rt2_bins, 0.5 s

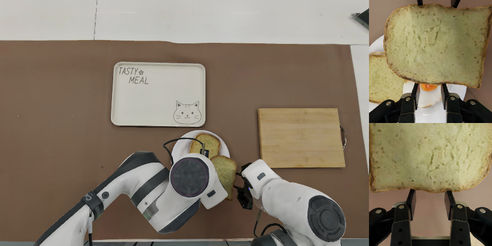R 375 -198 84, 4 14 -99, 98 -19 1, 41. L 409 -75 78, -6 -18 -98, -98 19 3, 36. Camera 471 3 757, 15 -2 -99, 1 -100 2

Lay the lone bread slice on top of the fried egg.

0 145 167 122 126 127 130 138 144 168 121 128 128 130 150
